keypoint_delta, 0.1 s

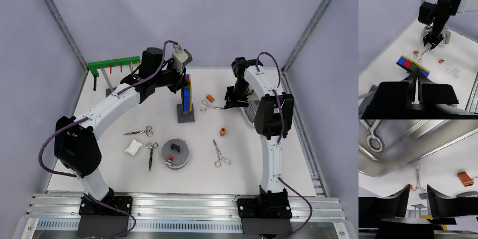R 230 799 578, 0 100 -1, -19 -1 -98, 49. L 22 596 534, 77 40 50, 55 0 -84, 0. Camera 854, -1 85 52, 100 1 0

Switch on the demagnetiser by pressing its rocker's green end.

R500498500498499499500501508 L500508499499504498499504498
